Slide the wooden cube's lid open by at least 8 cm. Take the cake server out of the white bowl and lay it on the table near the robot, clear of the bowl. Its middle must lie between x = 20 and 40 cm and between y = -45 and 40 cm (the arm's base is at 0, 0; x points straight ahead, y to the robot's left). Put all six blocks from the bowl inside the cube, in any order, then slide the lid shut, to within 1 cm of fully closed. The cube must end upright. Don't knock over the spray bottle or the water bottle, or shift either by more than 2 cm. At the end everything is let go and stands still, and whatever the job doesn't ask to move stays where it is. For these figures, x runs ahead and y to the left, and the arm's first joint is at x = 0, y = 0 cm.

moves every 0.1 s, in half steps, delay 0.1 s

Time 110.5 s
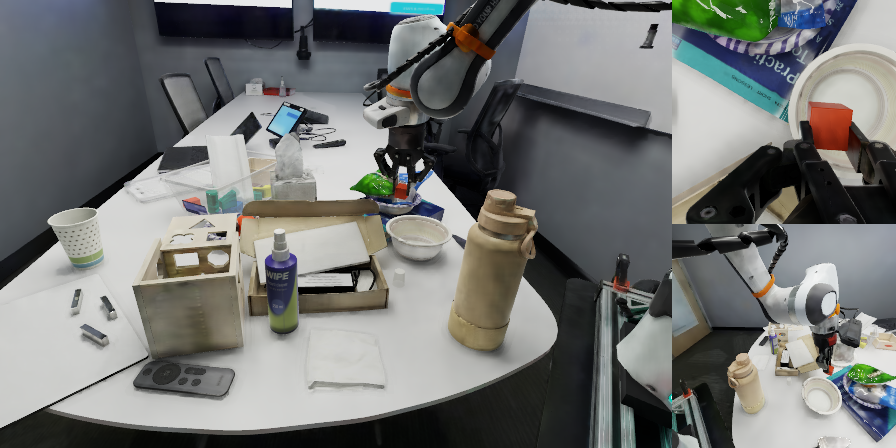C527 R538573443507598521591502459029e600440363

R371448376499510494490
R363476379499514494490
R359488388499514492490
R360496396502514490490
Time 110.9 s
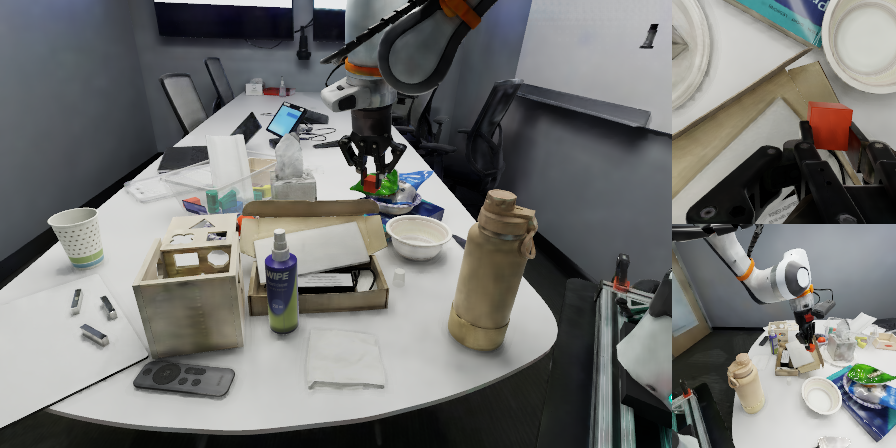C527 R517565424508597522590502456029e597439357

R357498402502514490490
R353498403502514490490
R351496403504512490490
R349494402504512490490
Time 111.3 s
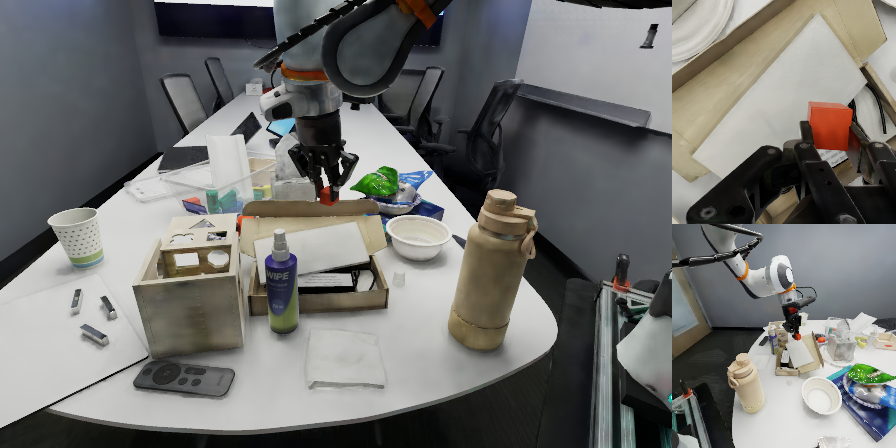C527 R495566408511597523587502450029e586444359

R349494402503512492490
R347492402503514492490
R345492402503514492490
R353490409504514490490
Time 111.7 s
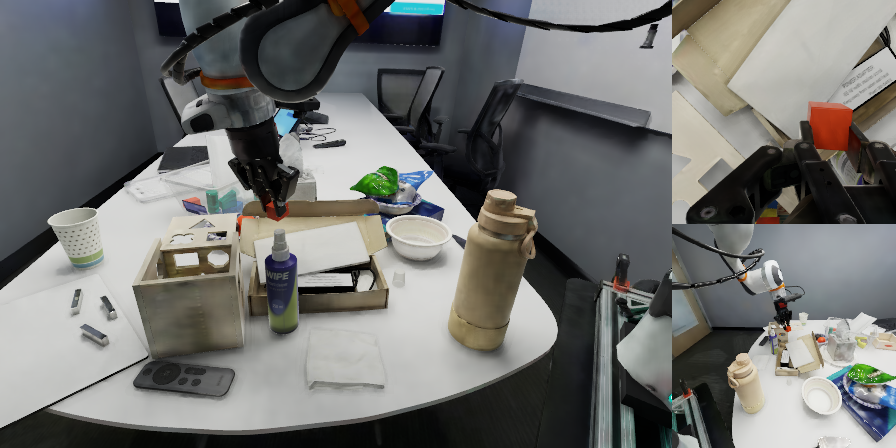C527 R472567393514596525584502446029e571454359

R363490415503512492490
R395488439501510492490
R424486458501508494490
R458482483499506494490
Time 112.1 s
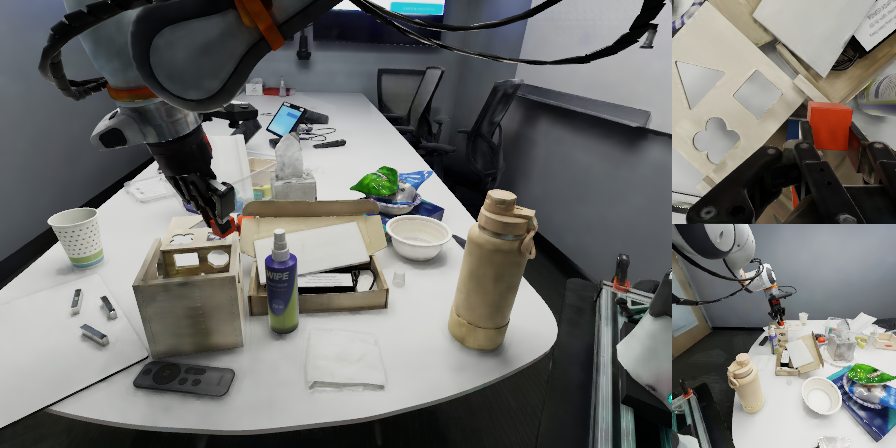C527 R453568380517595527581502442029e556467356

R481478495
R496472499
R502470498
R507468495
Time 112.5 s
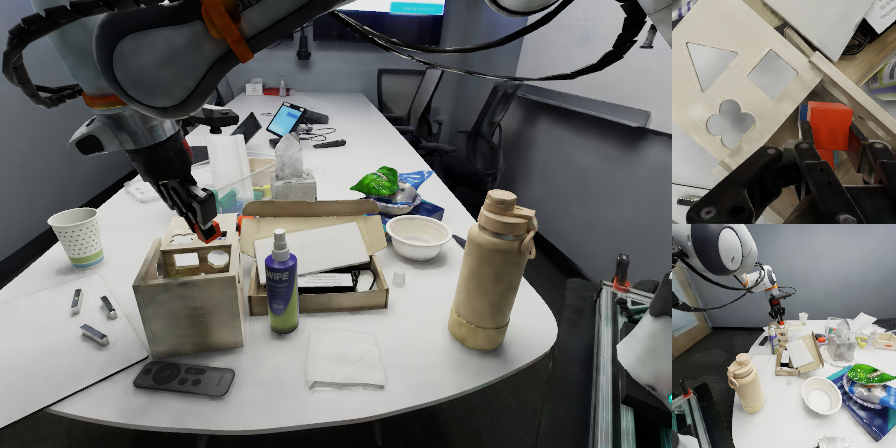C527 R448570379518595526580502440029e552474356

R509468494
R508474491
R508482491
R507490493
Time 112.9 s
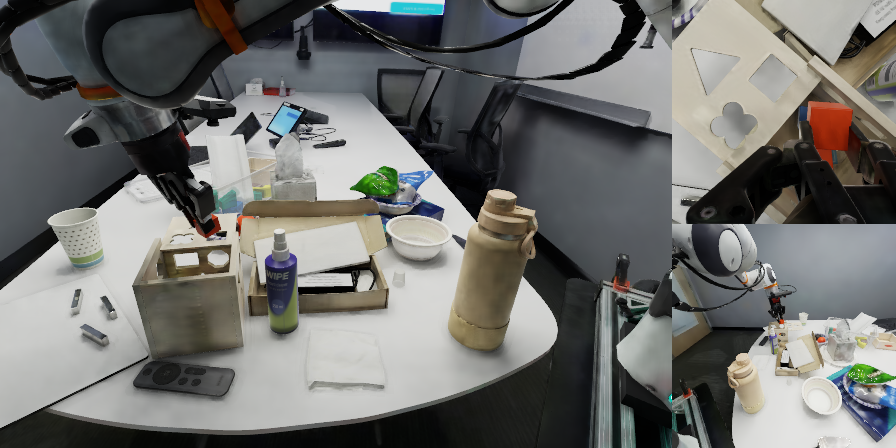C527 R448567379519594527579501439029e551474355

R507494495
R507496497
R505498497
R505498497
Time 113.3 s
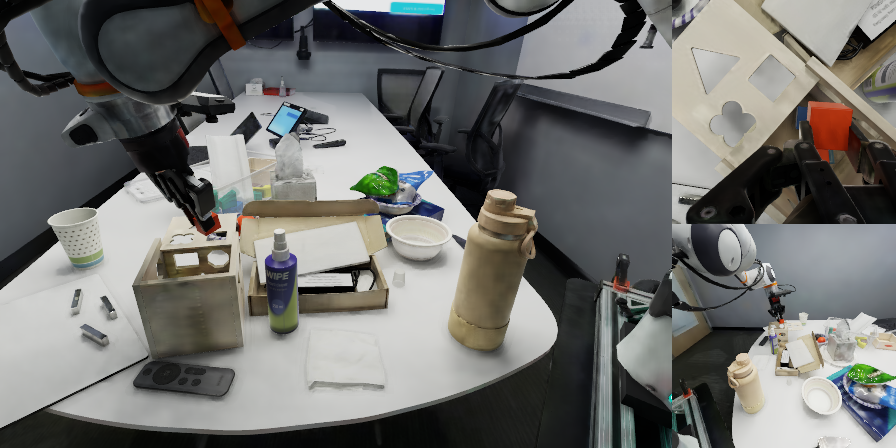C527 R448566379520594527580500440029e551474355

R505500497
R504502499
R504502499
R504502501
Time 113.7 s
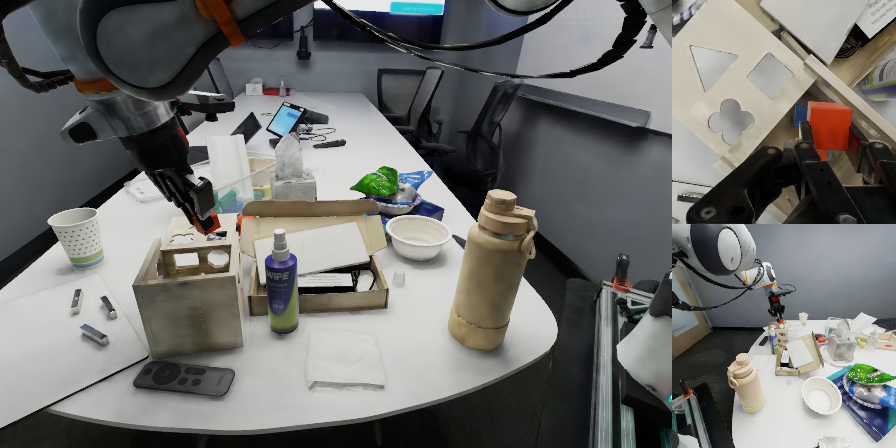C527 R448565378520594526580500440029e551474355

hold
hold
hold
hold
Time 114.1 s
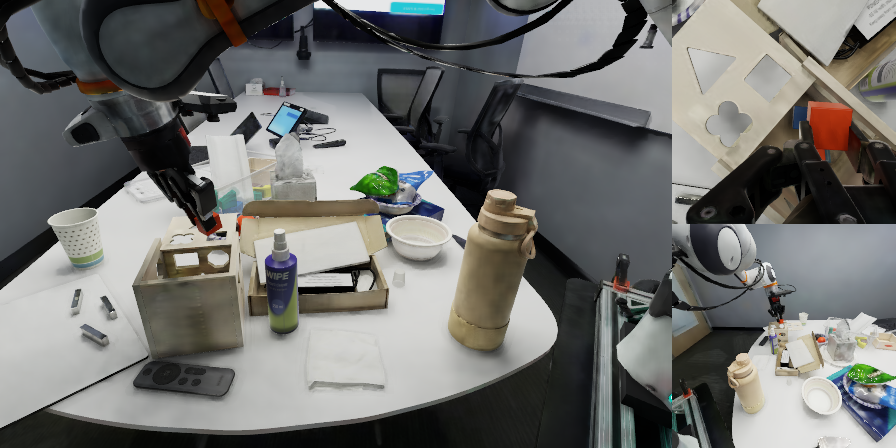C527 R449566378520594526580499440029e552473355

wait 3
R496514499
R494528497502498502490
R491562494502496502490
R485592493502494502490
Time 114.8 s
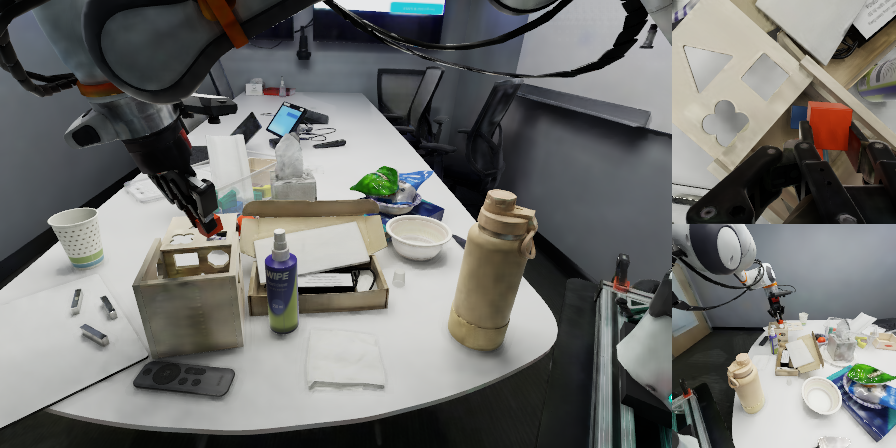C527 R449567377520595525580499440029e552474355

R486604500
R484606507
R487588516506500503490
R486570520508500503490
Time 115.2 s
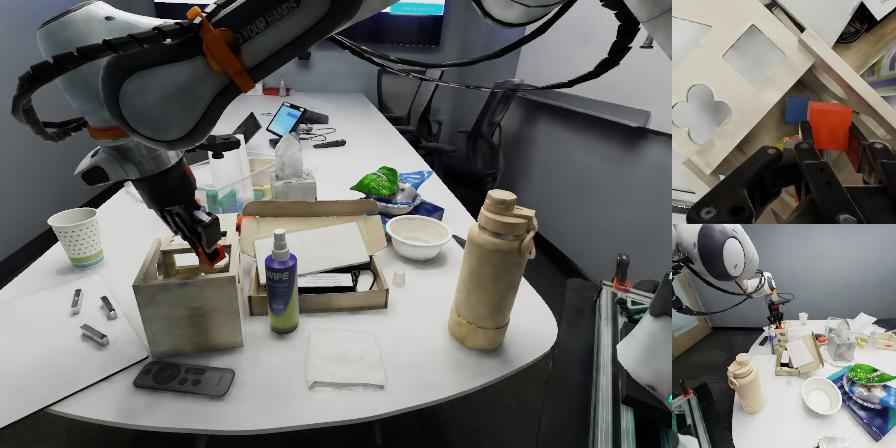C527 R450580375520595524582497443029e550477356

R486554520508502503490
R487544518508502503490
R487532516508502503490
R487522516510502504490
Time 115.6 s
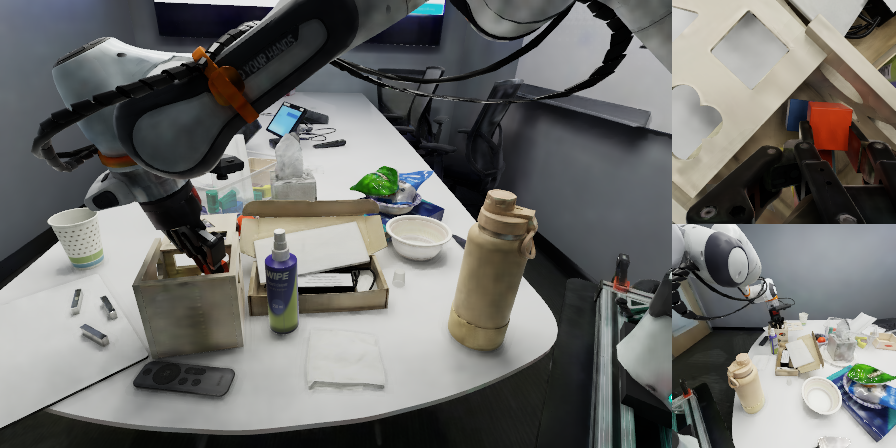C527 R450587376521595523582496443029e549480357

R487516516509502506490
R487512514509502506490
R487512514510502504514
R489510514508502503508
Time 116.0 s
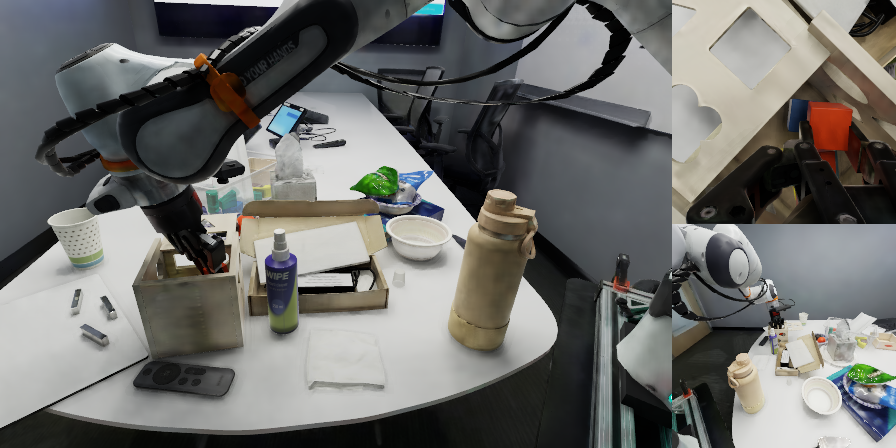C527 R450588376520595523582497443029e548481357

R489510514508502503508
R490510510508500503500
R491510506
R494508501
